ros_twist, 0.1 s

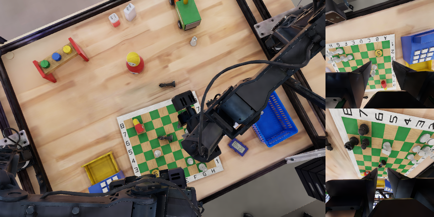R -135 -38 90, 2 43 -90, -100 -1 -3, 22. L -219 103 100, -1 -2 -100, 24 97 -3, 48. Camera -115 16 704, 10 -5 -99, -42 -91 0

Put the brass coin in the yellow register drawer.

right_twist: {linear: {x: 0.145, y: -0.014, z: 0.002}, angular: {x: -0.37, y: 0.02, z: -0.29}}
right_gripper: {position: 0.022}
left_twist: {linear: {x: -0.003, y: -0.014, z: -0.026}, angular: {x: 0.03, y: -0.04, z: -0.09}}
left_gripper: {position: 0.049}
